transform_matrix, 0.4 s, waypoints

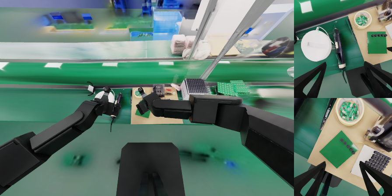R 471 28 79, 24 12 -96, 52 -85 3, 87. L 454 239 126, 47 -13 -87, -27 -96 0, 99. Base. Camera 216 27 632, 50 0 -87, 0 -100 0
right matrix: 0.817 0.523 0.242 0.471 0.511 -0.852 0.115 0.028 0.267 0.030 -0.963 0.079; gripper: 0.087
left matrix: 0.839 -0.267 0.474 0.454 -0.231 -0.964 -0.134 0.239 0.492 0.002 -0.870 0.126; gripper: 0.099
base: 0.000 0.000 0.000

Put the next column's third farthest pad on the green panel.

right matrix: 0.835 0.486 0.258 0.447 0.461 -0.874 0.155 0.024 0.300 -0.010 -0.954 0.093; gripper: 0.100
left matrix: 0.839 -0.267 0.474 0.454 -0.230 -0.964 -0.134 0.238 0.493 0.003 -0.870 0.126; gripper: 0.100
